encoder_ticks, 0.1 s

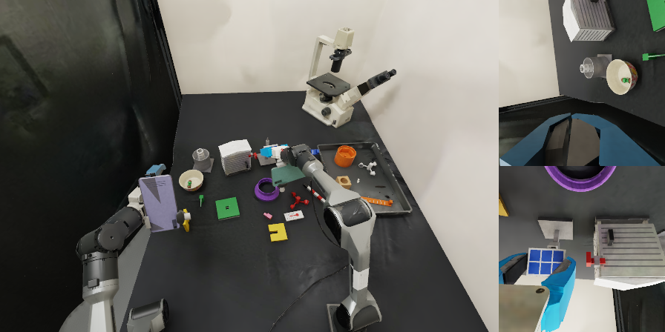R joints 19 118 -100 -1 33 -39, 622 -91 119, 71 18 -68, -24 97 1, 64. L joints 18 54 -59 -34 51 -99, 330 258 268, 87 -16 -47, -47 8 -88, 48. Camera -112 -6 858, 66 1 -75, 1 -100 -1
2269,3385,913,2031,2423,1604,64,2251,2657,1380,1667,2628,922,48

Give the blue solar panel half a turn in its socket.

2268,3397,909,2036,2427,1600,54,2251,2657,1380,1667,2628,922,49
